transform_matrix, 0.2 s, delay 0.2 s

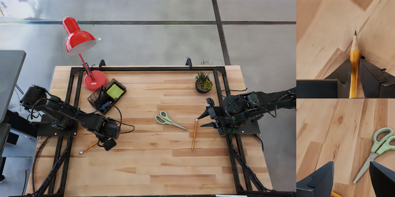R -40 -245 177, -15 74 -65, 98 20 0, 34. L -65 246 12, 0 1 -100, -82 -58 0, 7. Camera -305 23 1026, 42 -2 -91, -2 -100 1
right matrix: -0.131 0.980 -0.149 -0.040 0.640 0.198 0.743 -0.245 0.757 0.002 -0.653 0.177; gripper: 0.034
left matrix: 0.578 -0.816 0.000 -0.065 -0.816 -0.578 0.006 0.246 -0.005 -0.003 -1.000 0.012; gripper: 0.007

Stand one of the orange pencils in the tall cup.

left matrix: 0.578 -0.816 0.000 -0.064 -0.816 -0.578 0.006 0.246 -0.005 -0.003 -1.000 0.019; gripper: 0.000
